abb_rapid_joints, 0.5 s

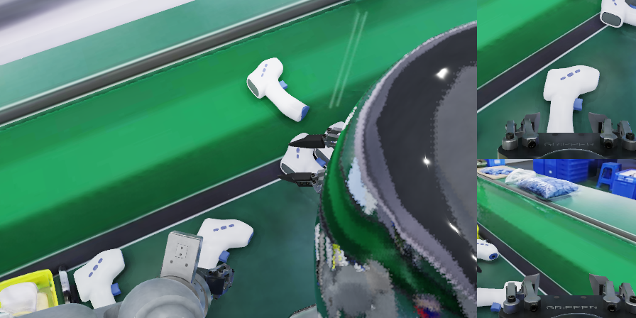R joints 15 11 -91 121 62 5 -5, 414 -125 164, 54 72 -44, 80 -60 0, 61. L joints 14 -36 68 -135 -93 20 -62, 335 45 71, 52 -30 -80, -53 -85 -2, 61. Camera -45 121 971, 51 -18 -84, -33 -94 0
T_ROB_R: MoveAbsJ [15.4,10.6,-91.4,120.8,62.3,5.3,-4.9], vmax, fine, tool0;
T_ROB_R: g_MoveTo 60.8;
T_ROB_L: MoveAbsJ [14.3,-36.2,68.1,-134.8,-93.4,20.3,-62.1], vmax, fine, tool0;
T_ROB_L: g_MoveTo 60.9;

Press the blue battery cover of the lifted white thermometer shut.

T_ROB_R: MoveAbsJ [15.6,10.2,-91.4,120.9,62.2,5.3,-5.2], vmax, fine, tool0;
T_ROB_R: g_MoveTo 61.9;
T_ROB_L: MoveAbsJ [13.2,-35.5,67.1,-136.9,-95.6,21.1,-63.5], vmax, fine, tool0;
T_ROB_L: g_MoveTo 62.0;
